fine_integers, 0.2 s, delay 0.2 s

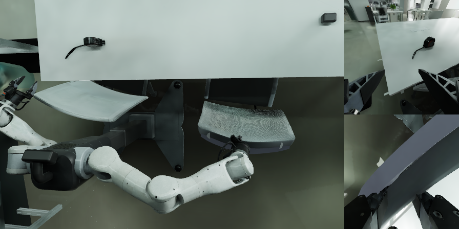R 59 -781 164, 25 -16 -96, 84 52 13, 34. L 360 397 148, 76 -33 -56, -39 -92 2, 80. Camera 322 -642 1306, -12 18 -98, -1 -98 -18
5874,-78123,16406,14091,24697,-239,3434,35988,39707,14817,25616,-5075,13534,7960

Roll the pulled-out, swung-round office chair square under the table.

8675,-78368,16390,14665,24217,-410,0,35988,39707,14817,25616,-5075,13534,7960
